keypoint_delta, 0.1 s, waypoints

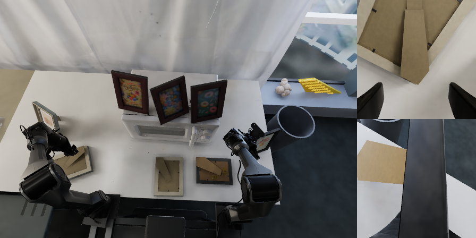R 381 874 274, 66 75 6, 34 -23 -91, 13. L -507 877 264, 4 100 3, -80 1 60, 69. Camera 992, 2 90 43, 100 -2 0

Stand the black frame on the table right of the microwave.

R500500499504498489495504512 L499502499498501504505500499
